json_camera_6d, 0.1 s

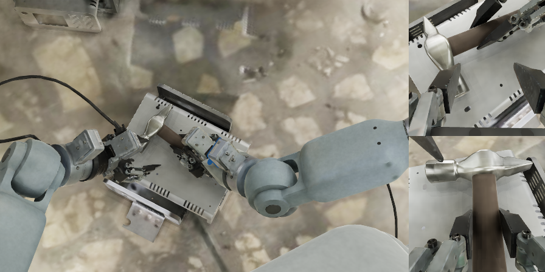R -56 13 1321, -59 -26 77, 60 -78 19, 28. L -108 36 1272, 60 -6 80, 45 85 -27, 57. Camera 1434, 0 -23 -97
{"right": {"position": [-0.056, 0.013, 1.321], "rotation": [-0.548, -0.570, -0.612, 0.597, -0.779, 0.191], "gripper": 0.028}, "left": {"position": [-0.108, 0.036, 1.272], "rotation": [0.665, -0.515, -0.540, 0.446, 0.855, -0.266], "gripper": 0.057}}

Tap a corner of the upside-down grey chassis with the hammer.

{"right": {"position": [-0.058, 0.011, 1.333], "rotation": [-0.542, -0.565, -0.622, 0.598, -0.779, 0.186], "gripper": 0.000}, "left": {"position": [-0.111, 0.027, 1.269], "rotation": [0.738, -0.411, -0.536, 0.320, 0.912, -0.259], "gripper": 0.058}}
